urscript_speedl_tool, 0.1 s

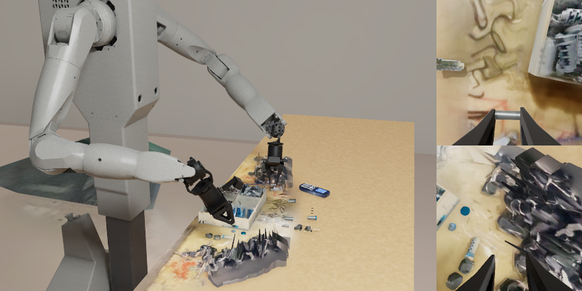R 35 765 1419, 55 82 15, 26 0 -96, 29. L 216 814 1812, -5 94 -33, -99 -1 14, 23. Base. Camera 874, 0 34 94, 100 0 0

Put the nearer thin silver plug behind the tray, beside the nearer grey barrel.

speedl(in_tool([0.000, 0.000, 0.000, 0.00, 0.00, 0.00]), a=5) # right
rq_move(173) # right
speedl(in_tool([0.095, -0.101, 0.047, -0.05, -0.04, 0.13]), a=5) # left
rq_move(209) # left
set_base([0.000, 0.000, 0.00])
